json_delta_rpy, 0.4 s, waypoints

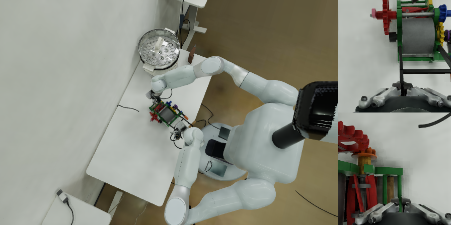R 640 -99 24, 11 22 -97, 90 -43 0, 7. L 406 55 159, 33 -12 -93, -41 -91 -3, 6. Camera 390 213 1336, 9 -21 -97, -93 -37 0

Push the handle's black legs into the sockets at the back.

{"right": {"position": {"x": -0.8, "y": -0.1, "z": 0.0}, "rotation": {"roll": 0.1, "pitch": 0.4, "yaw": 0.0}, "grip": 0.00}, "left": {"position": {"x": 5.8, "y": -2.0, "z": -5.2}, "rotation": {"roll": -0.2, "pitch": -0.1, "yaw": 0.4}, "grip": 0.00}}
